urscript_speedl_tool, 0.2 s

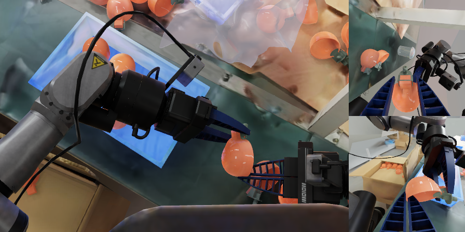R 124 746 120, -96 25 8, 8 -2 100, 3. L 110 744 191, 92 29 -25, 32 -94 8, 40. Camera 930, 0 96 29, 100 0 0

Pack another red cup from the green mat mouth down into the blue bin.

speedl(in_tool([0.000, 0.000, 0.000, 0.00, 0.00, 0.00]), a=5) # right
rq_move(255) # right
speedl(in_tool([0.002, 0.002, 0.013, 0.02, 0.00, 0.00]), a=5) # left
rq_move(255) # left
